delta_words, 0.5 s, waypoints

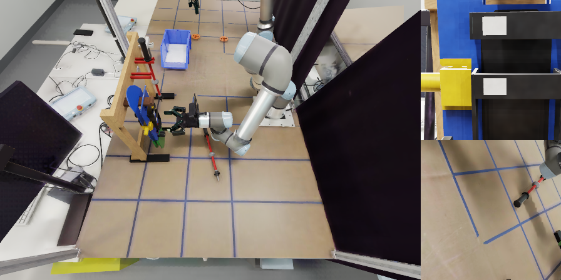R -84 544 1208, 17 59 -79, -38 -70 -60, 87. L -201 651 443, -100 0 -5, -5 1 100, 88. Camera 914, 3 88 47, 100 -3 0

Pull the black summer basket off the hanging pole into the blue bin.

R right 0 tipaway 0 open 1 L right 50 up 23 away 3 tipaway 0
